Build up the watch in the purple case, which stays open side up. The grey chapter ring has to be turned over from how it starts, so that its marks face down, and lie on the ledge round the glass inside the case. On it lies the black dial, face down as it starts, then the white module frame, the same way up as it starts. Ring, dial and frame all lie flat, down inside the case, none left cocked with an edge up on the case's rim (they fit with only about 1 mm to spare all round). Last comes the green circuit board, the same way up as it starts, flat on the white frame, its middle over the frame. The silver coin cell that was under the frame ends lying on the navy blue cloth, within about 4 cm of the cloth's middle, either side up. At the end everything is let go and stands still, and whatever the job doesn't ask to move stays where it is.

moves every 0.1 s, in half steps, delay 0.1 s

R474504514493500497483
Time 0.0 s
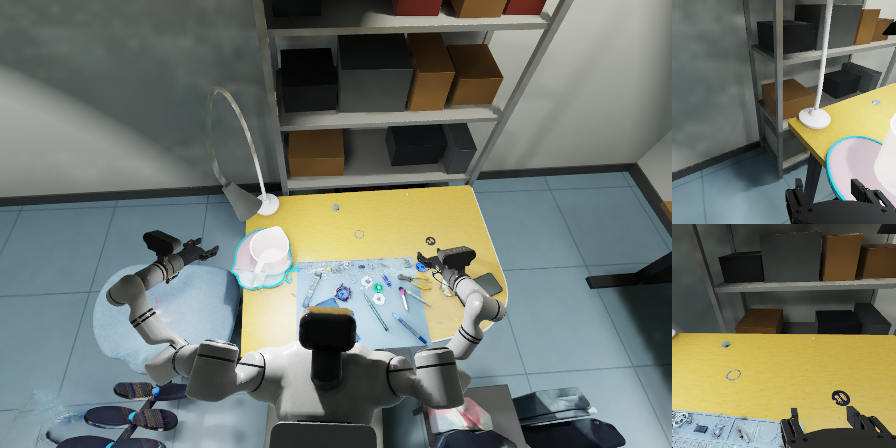C558 R580773395481560578598503522062e574759300 L397773400535558573591498458062e399749305

R447506526487500496483
R431502535485496496489
R459502523491498495500e511488531
R459500523491498495500e513484530
R454506528485500494500
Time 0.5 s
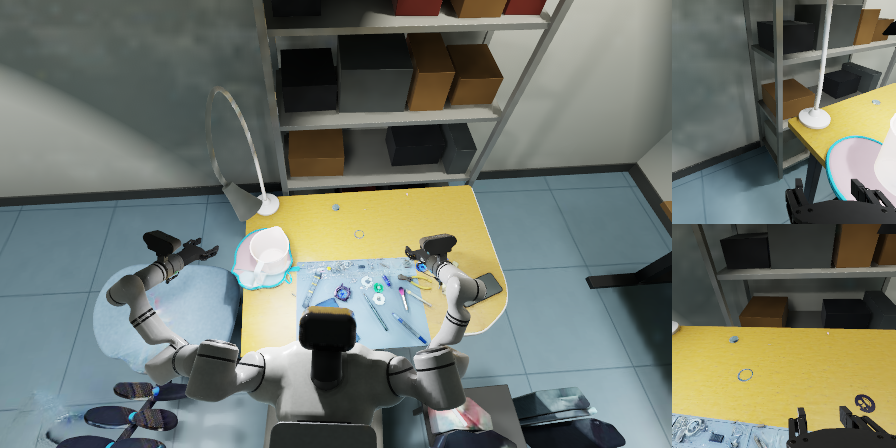C558 R568775401482568571598503522045e573757309 L397773400535558573591498458062e399749305

R435502537485496494500
R457500525491498495500
R459500523491498495500
R447506526487500496500e494470552
R433502535487496494500e489460560
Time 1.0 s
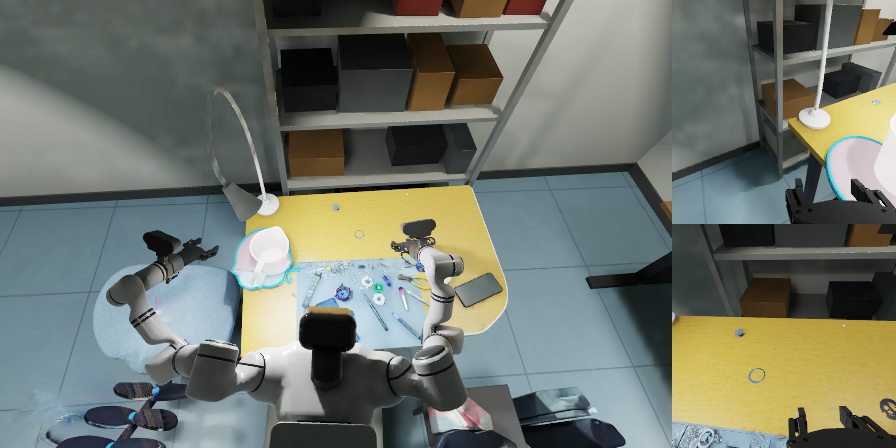C558 R556777407484577562598503521045e571752321 L397773400535558573591498458062e399749305

R463498524491498493500
R459498525491498495500
R448508528487500496500
R433504535487498494500
R455500523491498497500e488462536
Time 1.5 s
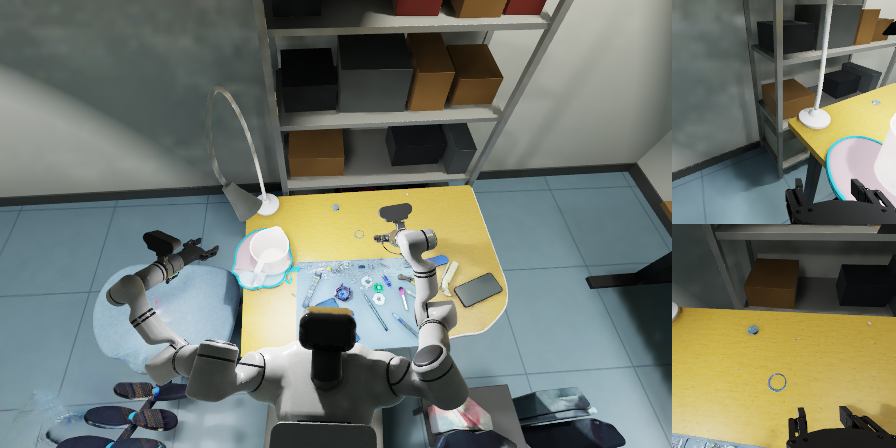C558 R543779414487584552598501521045e565743333 L397773400535558573591498458062e399749305

R455502523491498497500e487462532
R454514530487500494500
R438510532489496496500
R457504523493498497500
R476514512
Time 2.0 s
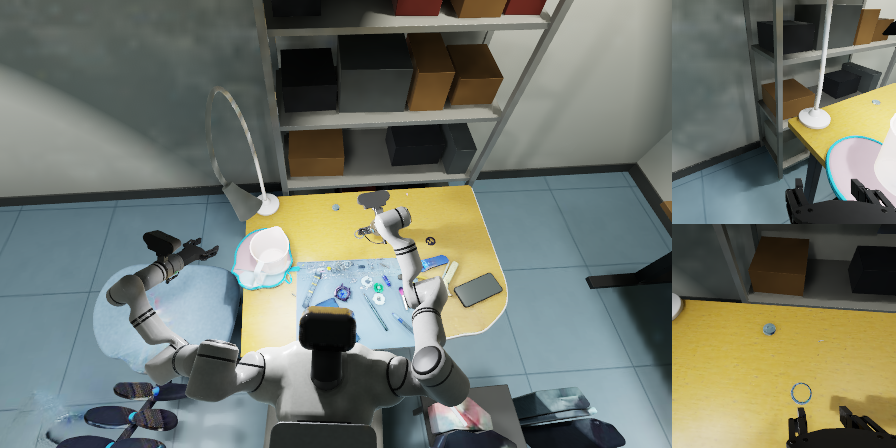C558 R530782421490590543597501522045e558733343 L397773400535558573591498458062e399749305

R485526508498498498500
R488532504e498496502
R488522504
R494516503498500500500
R498518502
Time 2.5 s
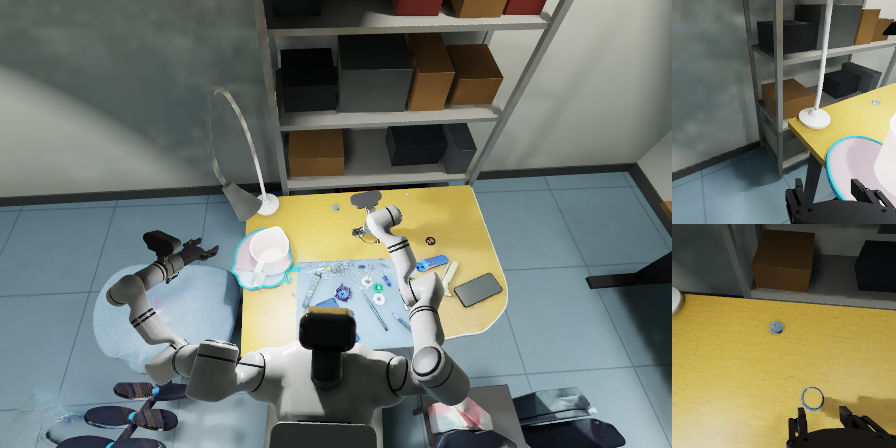C558 R527788423490591541597500523045e555731344 L397773400535558573591498458062e399749305

R492512503
R492512501
R494512501
R496514503
R498510500
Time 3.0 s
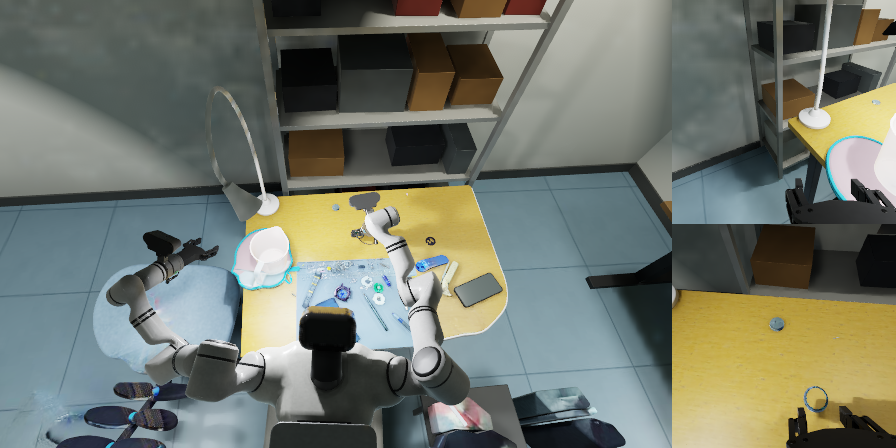C558 R526791423490591540597501523045e554731344 L397773400535558573591498458062e399749305

R498504500e503492504
Re503490506
hold
hold
hold
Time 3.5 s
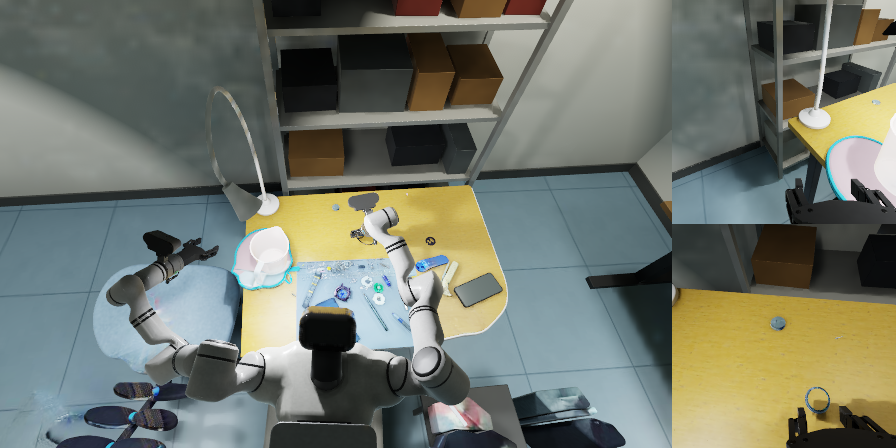C558 R526792423490591540597500523045e554730344 L397773400535558573591498458062e399749305

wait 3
R497508519
R493514535
R490506540
R489500532
R493506517
R493512505
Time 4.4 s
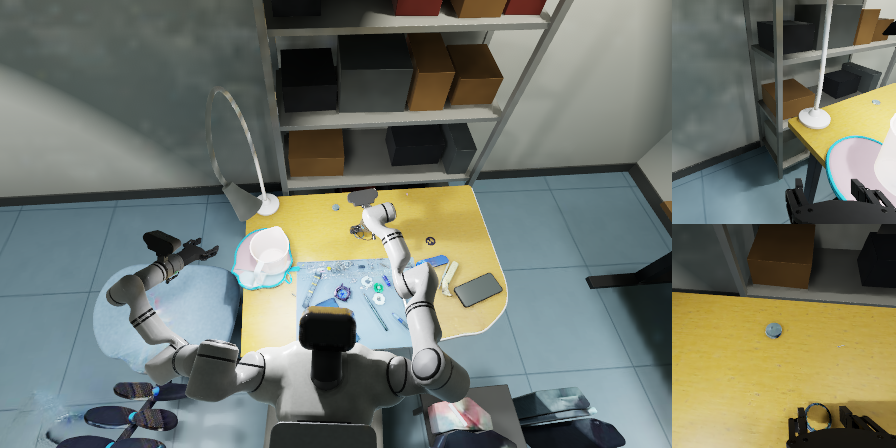C558 R526795430491591540597500522045e550725347 L397773400535558573591498458062e399749305

R496516499
R498516498e492496501
R500514500e492494501
R496512499e492494501
R496510499
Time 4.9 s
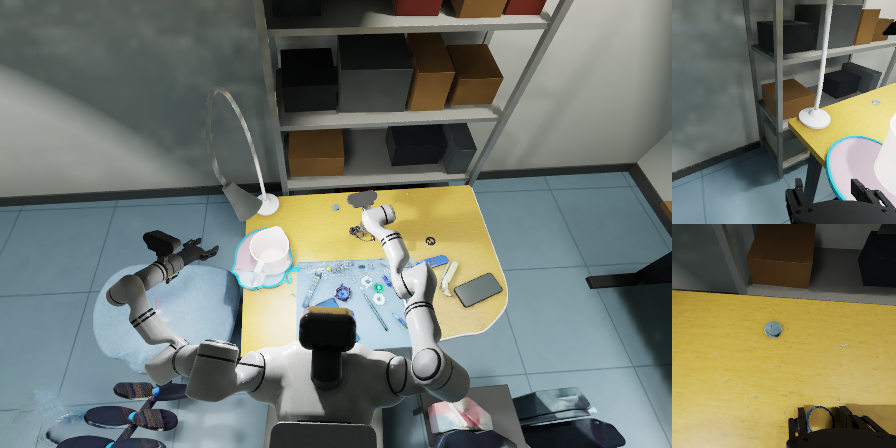C558 R525799431490591540597500523045e550725347 L397773400535558573591498458062e399749305

R496512499e492496501
R498510498
R497504496
R497504494
R499506494e492494503
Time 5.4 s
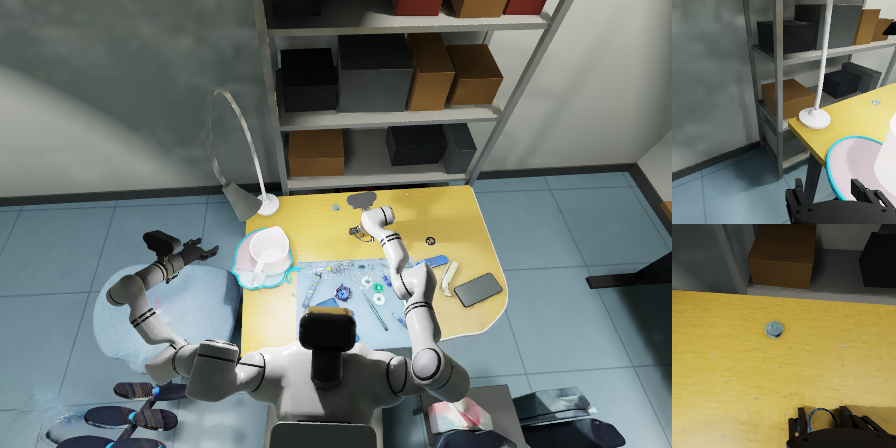C558 R525800431490591541597500523045e550725347 L397773400535558573591498458062e399749305

R499506496
R499504496e492492503
R499504494
R499506494
R499506494e492494503
R499504494e492492503
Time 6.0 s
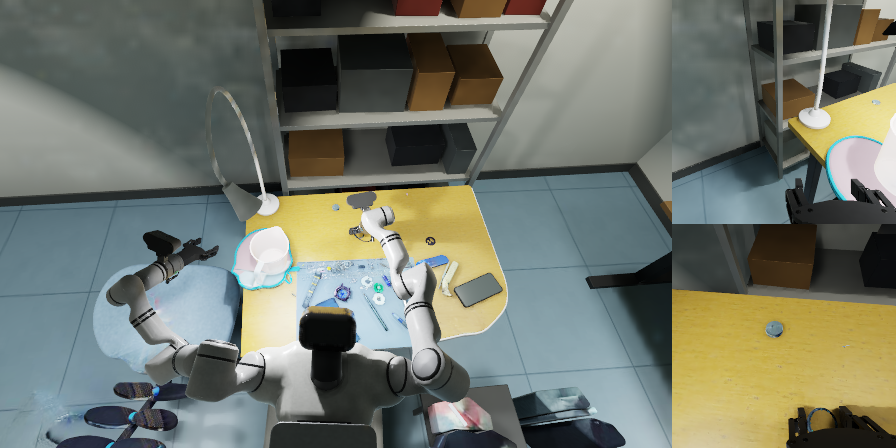C558 R525800431490591541597500523045e550725347 L397773400535558573591498458062e399749305

R499504494e492492503
R499506496e492492503
R497506496e492492503
R497504494
R499504494
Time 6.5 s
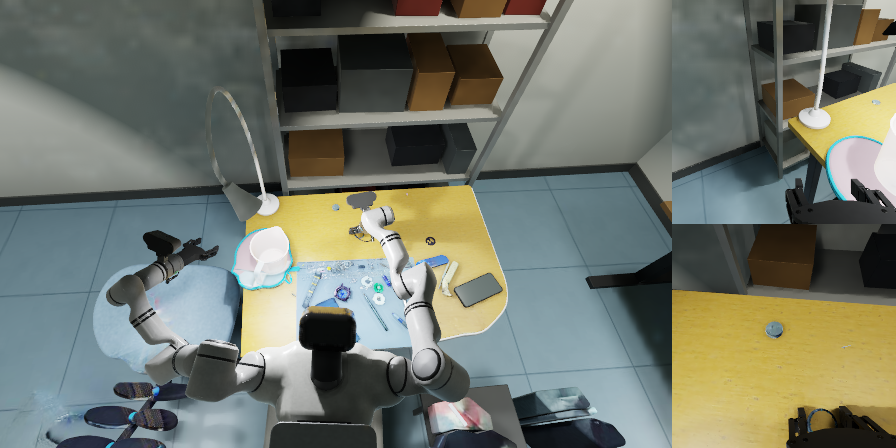C558 R525800431490591541597500523045e550725347 L397773400535558573591498458062e399749305

R499506494e494494503
R501502494
R503500491e500498500
R503500493
hold
